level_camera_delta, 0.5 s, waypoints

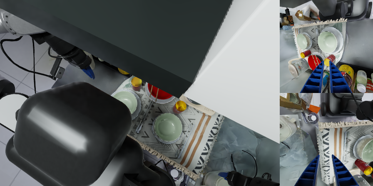R 360 786 -130, -24 97 8, -83 -25 49, 29. L -206 661 284, 37 86 -36, -73 51 46, 12. Camera 963, 0 96 30, 100 0 0

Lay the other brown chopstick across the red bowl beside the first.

R500500500500500500501 L496497502499500500499
